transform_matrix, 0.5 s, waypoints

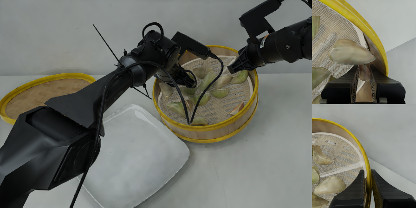R 541 -195 142, 72 9 -69, 40 -86 31, 9. L 558 -16 68, 59 -14 -80, 52 82 23, 18. Camera 9 23 531, 70 0 -72, -1 -100 -2
right matrix: 0.567 0.401 0.720 0.541 0.497 -0.863 0.089 -0.195 0.657 0.307 -0.689 0.142; gripper: 0.009
left matrix: -0.624 0.516 0.587 0.558 0.548 0.824 -0.143 -0.016 -0.558 0.232 -0.797 0.068; gripper: 0.018

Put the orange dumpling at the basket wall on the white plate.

right matrix: 0.568 0.401 0.719 0.542 0.499 -0.862 0.088 -0.194 0.655 0.308 -0.690 0.142; gripper: 0.000
left matrix: -0.509 0.483 0.712 0.550 0.480 0.846 -0.231 -0.026 -0.714 0.225 -0.663 0.143; gripper: 0.013
